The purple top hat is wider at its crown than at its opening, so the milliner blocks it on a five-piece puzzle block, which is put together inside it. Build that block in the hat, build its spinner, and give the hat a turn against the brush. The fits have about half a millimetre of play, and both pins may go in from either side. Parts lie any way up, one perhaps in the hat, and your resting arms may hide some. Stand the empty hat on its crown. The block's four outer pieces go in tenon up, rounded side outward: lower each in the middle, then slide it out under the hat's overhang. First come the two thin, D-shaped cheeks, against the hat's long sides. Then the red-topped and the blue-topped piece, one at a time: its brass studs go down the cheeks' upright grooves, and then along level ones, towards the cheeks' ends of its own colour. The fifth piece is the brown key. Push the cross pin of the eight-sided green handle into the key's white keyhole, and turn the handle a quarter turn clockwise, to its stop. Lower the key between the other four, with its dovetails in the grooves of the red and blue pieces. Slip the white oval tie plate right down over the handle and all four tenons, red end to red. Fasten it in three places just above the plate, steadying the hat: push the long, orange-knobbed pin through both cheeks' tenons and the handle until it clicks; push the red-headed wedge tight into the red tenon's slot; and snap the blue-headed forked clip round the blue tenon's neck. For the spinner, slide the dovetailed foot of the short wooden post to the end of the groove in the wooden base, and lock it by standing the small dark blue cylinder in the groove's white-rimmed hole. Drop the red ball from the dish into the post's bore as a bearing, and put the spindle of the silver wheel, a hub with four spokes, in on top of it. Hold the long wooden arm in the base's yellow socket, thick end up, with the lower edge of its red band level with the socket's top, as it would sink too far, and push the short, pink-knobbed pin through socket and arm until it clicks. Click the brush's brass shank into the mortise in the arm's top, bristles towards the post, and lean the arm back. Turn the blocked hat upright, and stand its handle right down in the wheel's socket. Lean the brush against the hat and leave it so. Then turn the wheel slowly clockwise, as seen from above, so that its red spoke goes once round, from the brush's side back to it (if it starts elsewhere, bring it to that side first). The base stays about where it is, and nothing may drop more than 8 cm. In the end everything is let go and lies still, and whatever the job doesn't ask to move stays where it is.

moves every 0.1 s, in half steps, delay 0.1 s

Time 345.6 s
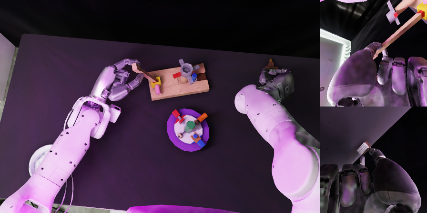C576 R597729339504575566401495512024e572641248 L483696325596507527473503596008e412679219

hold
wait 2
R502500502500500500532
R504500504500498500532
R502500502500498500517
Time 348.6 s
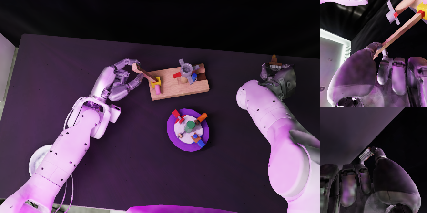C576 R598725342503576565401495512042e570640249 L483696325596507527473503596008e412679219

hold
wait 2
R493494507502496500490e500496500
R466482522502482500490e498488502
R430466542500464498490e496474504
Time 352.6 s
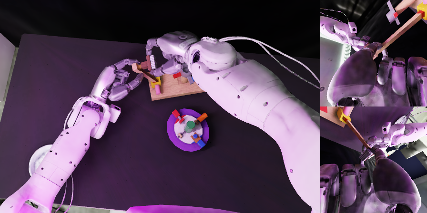C576 R493682326452587489515496401042e565607249 L483696325596507526473503596008e412679219

hold
hold
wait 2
R498502500
R494504499
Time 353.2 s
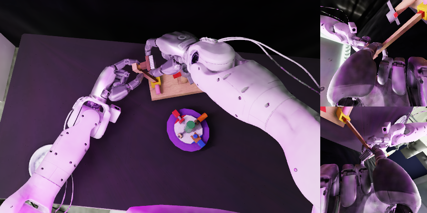C576 R492682326452587489515496401042e566609249 L483696325596507526473503596008e412679219

R492504499
R492504499502498500490
R492504499e506514501
R492504499e508516503
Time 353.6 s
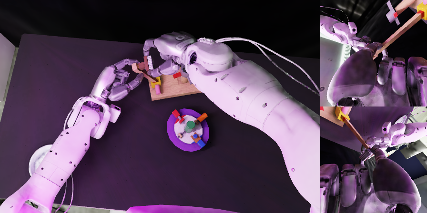C576 R491683326452587489516496401042e566610249 L483696325596507527473503596008e412679219

R496502498
R494502499
R496502498
R496502498
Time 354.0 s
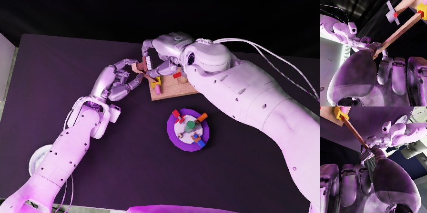C576 R490683326452587489516496401042e567611250 L483696326596507527473503596008e412679219

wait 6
R498500498500498500517
R498500498500498500517
R498502498500498500516
hold
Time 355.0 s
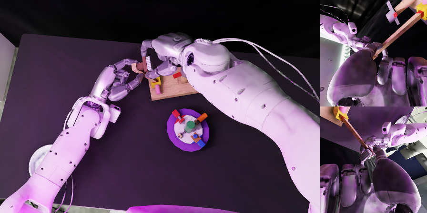C576 R490684326452587489517496401051e567611250 L483696326596507527473503596008e412679219

hold
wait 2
R502488502
R506476501
R506476501
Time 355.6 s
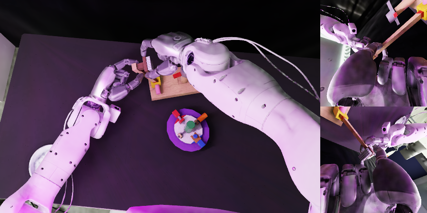C576 R490682326453587488517496402052e567611250 L483696325596507527473503596008e412679219

R506476501
R506472501
R508470503e518494496
R508472503e518498496
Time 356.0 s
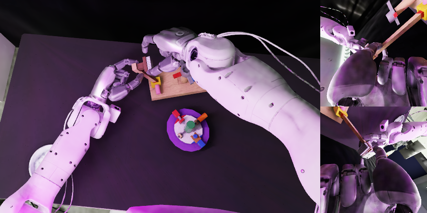C576 R491676326452587488517496402052e569608248 L483696325596507527473503596008e412679219

R508476503
R504486502
R502496500
hold
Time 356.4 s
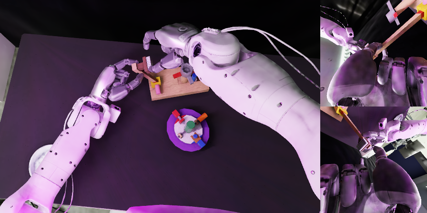C576 R492673326452587488517496402052e571607248 L483696325596507527473503596008e412679218

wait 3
L498502500500498498495
L494502501500500496495
L492502499501500494495
L492504499501500494495
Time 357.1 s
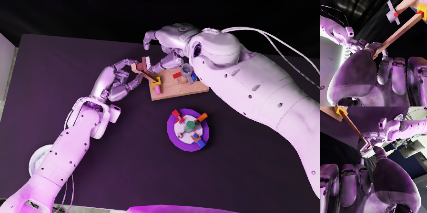C576 R493673326452587488517496402052e571607248 L482696325596505526473504596008e413679218

L492504499501500494495
L492504499501500494495
L492504499501498494495
L494504499501498494495
